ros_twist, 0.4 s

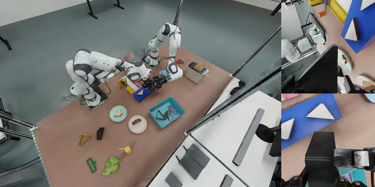R 423 -9 251, 23 27 -94, 44 83 34, 45. L 410 18 245, -45 -83 -32, 50 6 -86, 84. Camera 871 -572 1204, -40 38 -83, 68 73 0

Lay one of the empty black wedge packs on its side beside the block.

right_twist: {linear: {x: 0.005, y: 0.006, z: -0.007}, angular: {x: 0.01, y: 0.02, z: -0.04}}
right_gripper: {position: 0.005}
left_twist: {linear: {x: 0.067, y: 0.132, z: 0.050}, angular: {x: -0.02, y: -0.04, z: -0.03}}
left_gripper: {position: 0.084}
